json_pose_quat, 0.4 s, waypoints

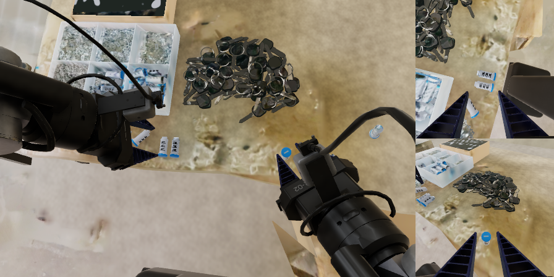R 301 -230 54, 67 51 -54, 59 -81 -3, 35. L 303 8 49, 5 -49 -87, -96 -28 10, 50. Camera 173 -202 715, 21 16 -97, 11 -98 -14
{"right": {"position": [0.301, -0.230, 0.054], "rotation": [0.161, -0.836, -0.264, -0.454], "gripper": 0.035}, "left": {"position": [0.303, 0.008, 0.049], "rotation": [0.188, 0.780, -0.572, 0.171], "gripper": 0.050}}

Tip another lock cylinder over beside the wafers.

{"right": {"position": [0.301, -0.229, 0.054], "gripper": 0.034}, "left": {"position": [0.306, 0.017, 0.050], "rotation": [0.099, 0.941, -0.307, 0.102]}}
